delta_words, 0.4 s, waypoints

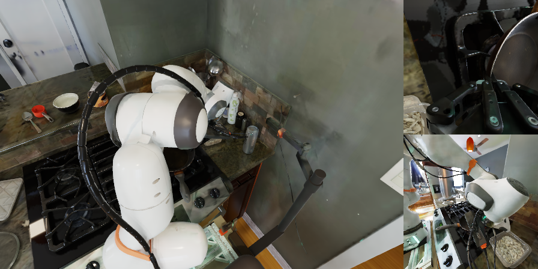R -44 797 662, -42 88 -21, -81 -47 -36, 3. Camera 886, 0 73 69, 100 0 0

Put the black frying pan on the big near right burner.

R left 3 up 1 near 1 tipaway 0 close 3
